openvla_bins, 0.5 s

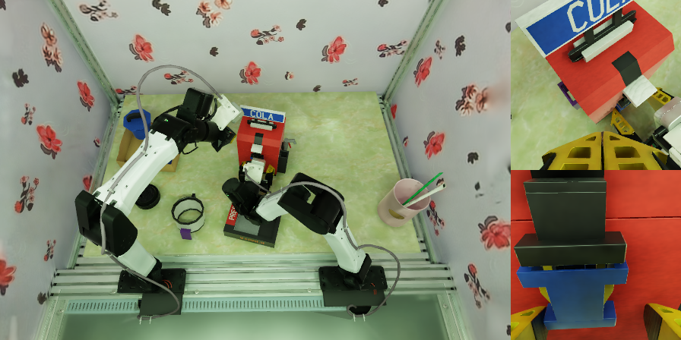R 14 -16 1046, 26 -74 62, 96 22 -15, 62. L -71 -105 889, 52 -3 85, 65 66 -37, 0. Camera 985, -1 -49 -87

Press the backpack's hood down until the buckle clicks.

129 128 128 129 129 127 169 128 128 128 128 128 128 0
